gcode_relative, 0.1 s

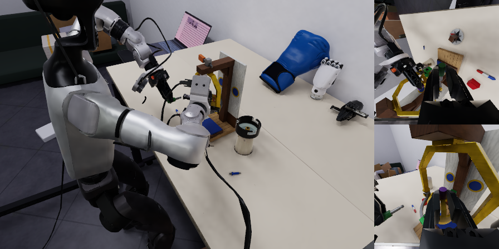R 347 -15 171, 70 71 -9, 71 -70 1, 15. L 247 49 138, 16 -70 -70, -2 70 -71, 13. Camera -11 -546 585, 36 67 -65, 88 -48 -1

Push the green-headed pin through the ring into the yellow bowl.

T1 G91 G1 X0.0 Y0.0 Z0.0 A0.0 B0.0 C0.0 S0.0
T2 G91 G1 X0.0 Y0.0 Z0.0 A0.0 B0.0 C0.0 S0.0
